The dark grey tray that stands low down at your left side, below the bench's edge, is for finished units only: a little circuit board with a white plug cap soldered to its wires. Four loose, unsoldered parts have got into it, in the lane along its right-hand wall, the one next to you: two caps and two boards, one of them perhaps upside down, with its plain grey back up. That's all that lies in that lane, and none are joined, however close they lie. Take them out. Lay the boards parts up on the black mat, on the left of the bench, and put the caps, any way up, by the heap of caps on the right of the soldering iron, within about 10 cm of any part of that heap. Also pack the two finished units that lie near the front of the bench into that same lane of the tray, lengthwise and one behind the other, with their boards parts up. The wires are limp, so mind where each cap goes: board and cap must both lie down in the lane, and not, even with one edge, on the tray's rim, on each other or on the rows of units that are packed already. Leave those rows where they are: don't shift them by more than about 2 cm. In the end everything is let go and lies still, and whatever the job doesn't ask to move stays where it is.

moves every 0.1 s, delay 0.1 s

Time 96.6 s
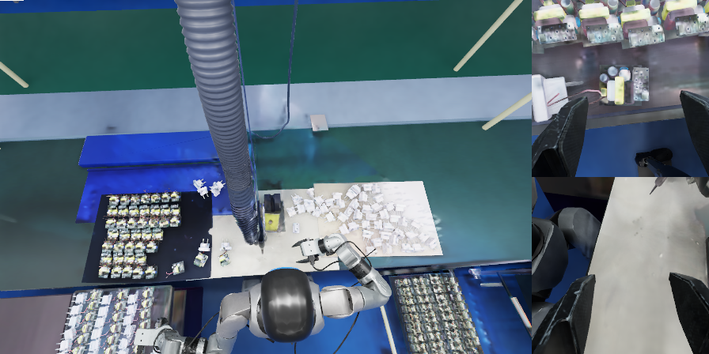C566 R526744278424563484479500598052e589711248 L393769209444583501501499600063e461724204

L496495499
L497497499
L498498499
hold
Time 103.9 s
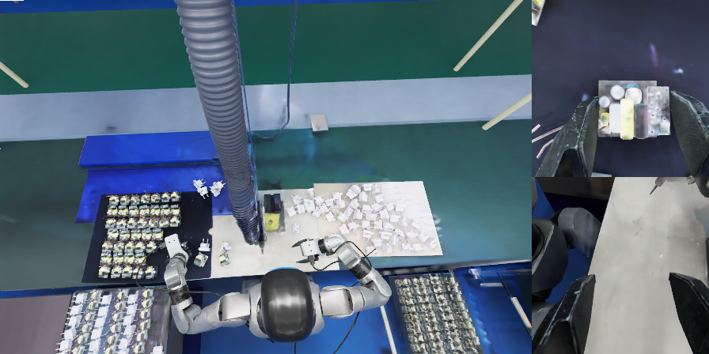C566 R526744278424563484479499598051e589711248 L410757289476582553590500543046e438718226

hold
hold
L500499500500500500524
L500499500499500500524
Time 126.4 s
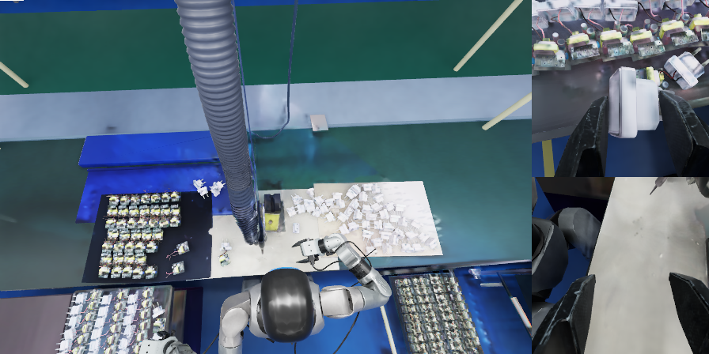C566 R526743278424563484479499598051e589711248 L398759207429569513516498599033e469708190

L508492532500516500490
L509490534500518500490
L508492528500515500490
L508491531500516500490
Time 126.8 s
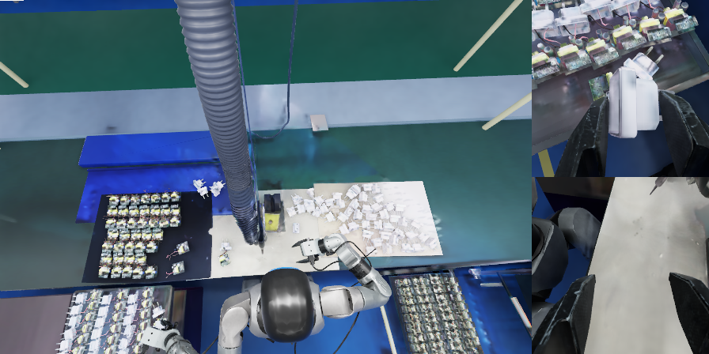C566 R526743278424563484479499598051e589711248 L400756217432568527534497594033e468705189

L510490534500518500490
L508492528499516500490
L509492529500516500490
L510490533500518500490e492498502
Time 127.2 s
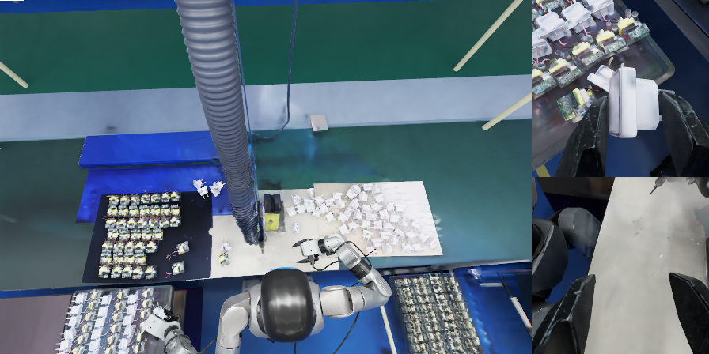C566 R526743278424563484479499598051e589711248 L402752226438568538550497587033e466703189

L508492528500515501490e494499502
L507490528500515501490
L508488533500518501490
L507490528500515501490
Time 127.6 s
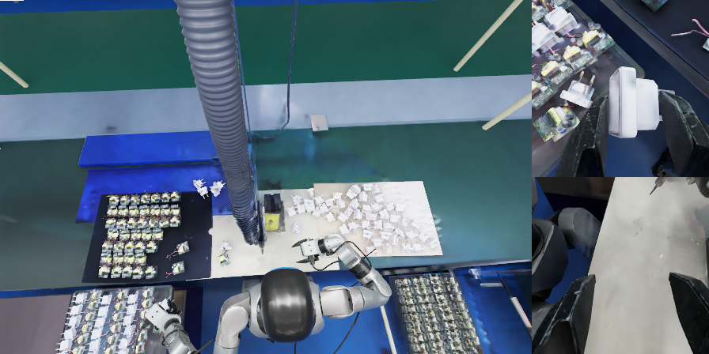C566 R526743278424563484479499598051e589711248 L404749237446568550566498575033e463701190

L510492525500515501490
L512491528501517501490
L516489533501522501490
L518489532501523501490
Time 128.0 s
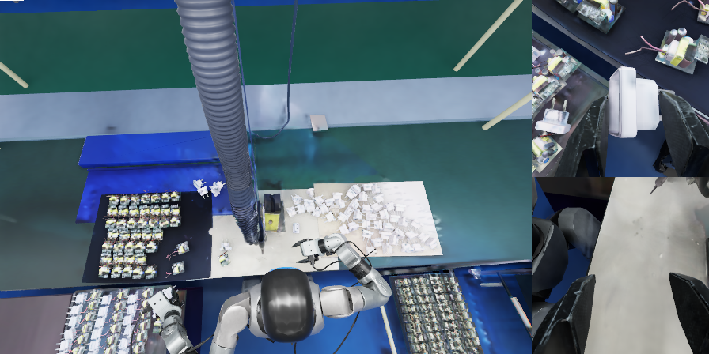C566 R526743278424563484479499598051e589711248 L408746246458568560580497560033e459699191

L521491529502523501490
L523492528502523501490
L525494525502523501490
L528496523502523500490
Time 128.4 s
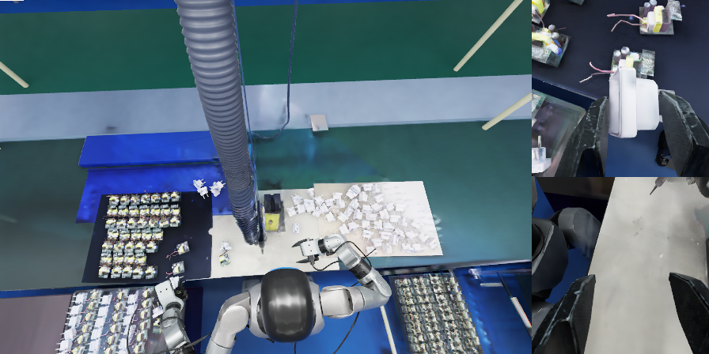C566 R526743278424563484479499598051e589711248 L416742256477567571594497533033e455697192

L529498519502523500490
L531499518503523500490
L533500516503524500490e497506503
L534501514503524500490
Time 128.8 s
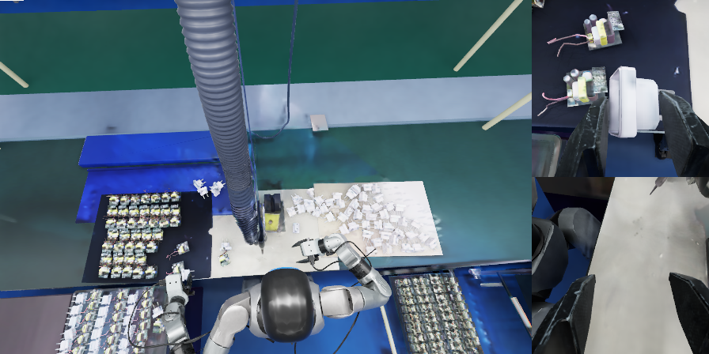C566 R526743278424563484479499598051e589711248 L425742261495565576599496510033e453696193

L535501514503524500490
L536502513503523500490
L536501514503523500490
L537501513503524500490
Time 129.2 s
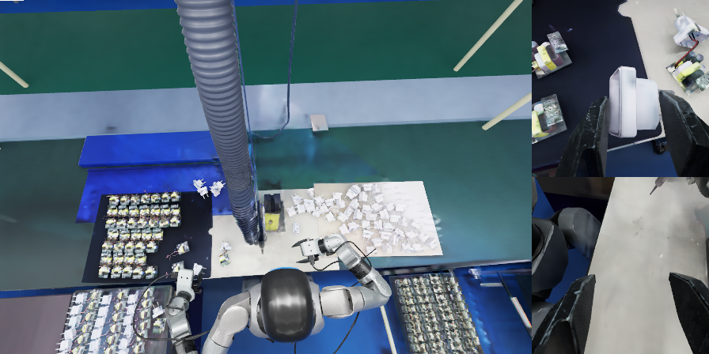C566 R526743278424563484479499598051e589711248 L436742265515563576599496484033e451698195

L537502512503524500490
L538502511503524499490
L539503510503524499490
L540503508503524499490
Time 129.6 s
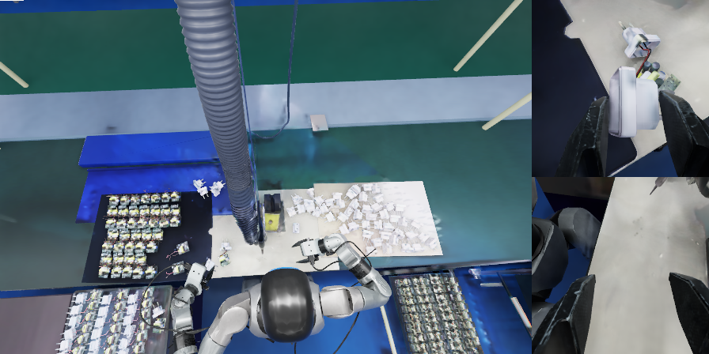C566 R526743278424563484479499598051e589711248 L447743269535562570590497457033e448699198

L540504506502524500490
L541504505502524500490
L543505503502524500490
L544505501501524499490
